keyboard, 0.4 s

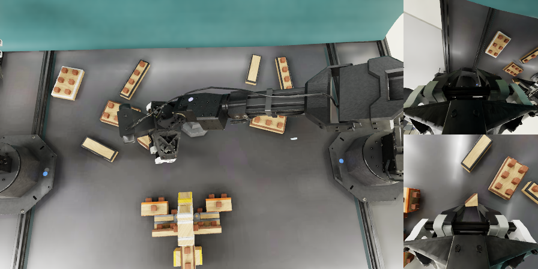R -128 685 191, -47 88 -10, -21 0 98, 30. L -496 547 317, 0 100 -8, 97 2 25, 42. Camera 704, 1 96 29, 100 -1 0

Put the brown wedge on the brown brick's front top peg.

R> r4 x30 L> d2
